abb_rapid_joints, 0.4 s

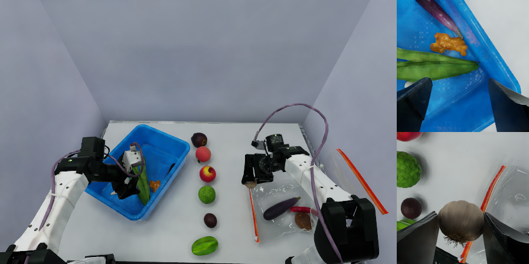R joints 8 92 69 -46 -22 3, 320 -197 122, 29 41 -86, 21 -91 -37, 51. L joints 4 74 65 -59 40 58, 273 239 187, 34 -62 -71, -88 -47 0, 75. Camera -81 -7 864, 66 2 -75, 2 -100 -1
T_ROB_R: MoveAbsJ [7.9,92.1,69.4,-45.5,-22.0,3.1], vmax, fine, tool0;
T_ROB_R: g_MoveTo 51.0;
T_ROB_L: MoveAbsJ [3.9,74.0,65.5,-58.9,40.4,58.0], vmax, fine, tool0;
T_ROB_L: g_MoveTo 74.8;

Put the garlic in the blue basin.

T_ROB_R: MoveAbsJ [13.2,92.6,71.8,-46.8,-30.3,13.6], vmax, fine, tool0;
T_ROB_R: g_MoveTo 10.4;
T_ROB_L: MoveAbsJ [0.7,71.3,60.9,-51.6,51.9,54.6], vmax, fine, tool0;
T_ROB_L: g_MoveTo 75.7;
